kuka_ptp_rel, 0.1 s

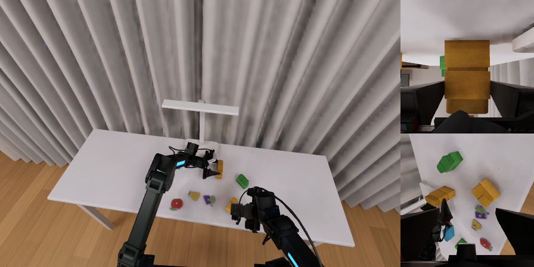R joints 17 53 26 -25 0 -75, 247 -172 169, 60 20 -78, -80 3 -61, 80. L joints -17 152 103 -6 65 54, 473 -55 63, -3 -94 -34, 100 -4 1, 61. Camera -80 12 983, 65 4 -76, 7 -100 1

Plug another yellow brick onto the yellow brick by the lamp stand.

R: GRIP(80.1)
L: PTP_REL {A1 0.00, A2 0.43, A3 -0.02, A4 0.41, A5 -0.09, A6 0.00}
L: GRIP(20.3)
